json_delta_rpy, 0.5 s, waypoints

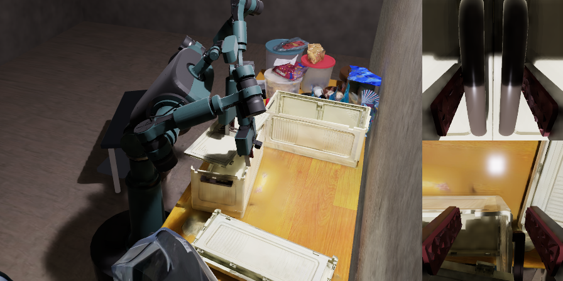R 517 -111 300, 17 -3 -99, -17 -99 0, 47. L 425 125 277, 0 1 -100, 38 93 1, 37. Base. Head 0 75. Camera 516 -1414 1272, -9 82 -56, 99 11 0

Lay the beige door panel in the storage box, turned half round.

{"right": {"position": {"x": 9.8, "y": -90.1, "z": 23.1}, "rotation": {"roll": 0.1, "pitch": 0.5, "yaw": -0.4}}, "left": {"rotation": {"roll": -0.2, "pitch": 0.2, "yaw": -37.7}, "grip": 0.00}, "head": {"pan": 0.0, "tilt": -0.2}}
